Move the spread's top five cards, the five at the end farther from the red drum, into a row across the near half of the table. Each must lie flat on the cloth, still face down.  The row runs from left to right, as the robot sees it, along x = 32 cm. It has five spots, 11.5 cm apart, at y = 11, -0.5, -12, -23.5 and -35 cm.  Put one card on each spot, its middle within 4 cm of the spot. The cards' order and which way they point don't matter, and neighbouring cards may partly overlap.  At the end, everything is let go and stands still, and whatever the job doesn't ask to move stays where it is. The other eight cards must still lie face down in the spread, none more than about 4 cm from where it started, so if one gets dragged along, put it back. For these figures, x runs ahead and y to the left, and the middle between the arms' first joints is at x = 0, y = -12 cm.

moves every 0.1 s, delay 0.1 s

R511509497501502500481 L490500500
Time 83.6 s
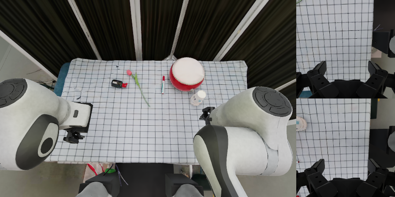C568 R558644272500600498496498400085e553558155 L435642277501600499496499400085e428558159

R523518494501505500481 L479500500
R531525491502506499484 L472500500
R529523492502505499493 L474500500
R526521493502505499500 L476500500
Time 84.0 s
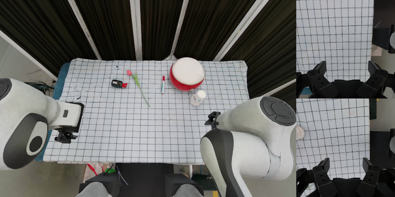C568 R567651270500600500489500401066e552559154 L427642277501600499496499400085e429558159

R528522493502505500500 L475500500
R528523493502505500500 L474500501
R528523493501505499500 L475500501
R528522493501505499500 L475500502
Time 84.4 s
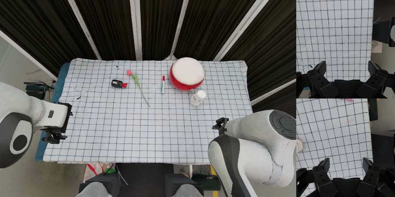C568 R578660266500600502481502402066e550559155 L417642277501600500496500400085e429558159

R528522493502505499500 L475500501
R528523493502505499500 L475500501
R528523493501505499500 L475500501
R528523493501505500500 L475500501
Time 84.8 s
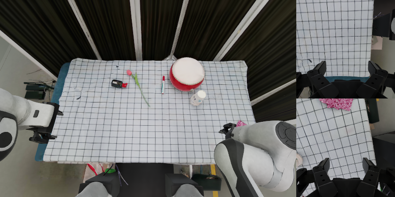C568 R589669263502600504473504404066e549557159 L406642277501600499496500400085e429557161

R529522493502505500500 L474501501
R528523493502505499500 L475501501
R527523493501505499500 L475500501
R528523493501505499500 L475500502
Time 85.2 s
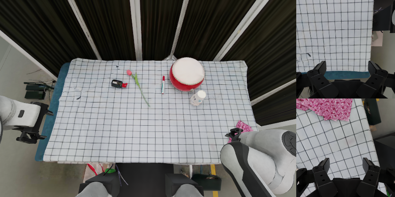C568 R601678260502600506465507406066e552553168 L396642277501600500496500400085e428556164

R529522493502505499500 L474500501
R527520493502504499500 L476501501
R522518494501504500500 L480500501
R518514496501503500500 L484500501
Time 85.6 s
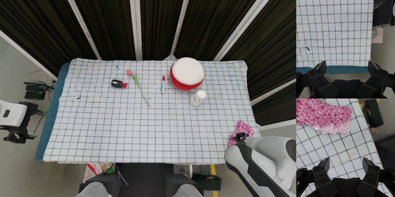C568 R611687257504600508459509409066e557551179 L386642277501600500496500400085e427555167

R514511497501502500500 L487500501
R511509497501502500500 L489501501
R508507498 L492500501
R508506499500501499500 L493501501
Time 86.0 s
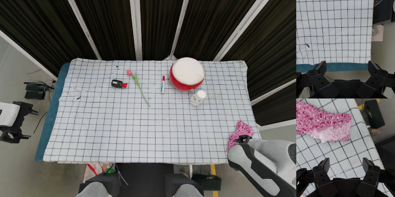C568 R617691255504600509456510411066e561550185 L382642278501600499496500400085e427554169

R506505500 L493500501
R506505499500502500500 L493500501
R507505498 L494500500
R507505499 L494501500
